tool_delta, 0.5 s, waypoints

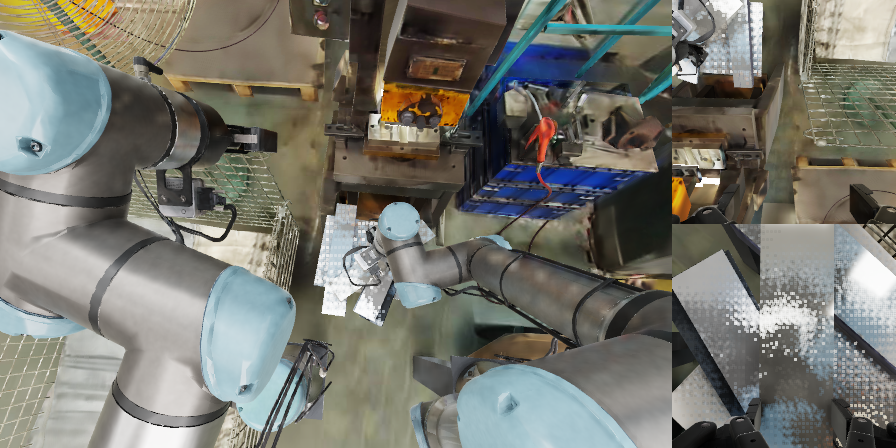R 98 868 202, 0 100 0, -56 0 83, 61. L -164 401 274, 6 86 50, -100 2 10, 87. Camera 931, -4 94 33, 100 4 0

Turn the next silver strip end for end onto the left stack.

R549549505497501438479
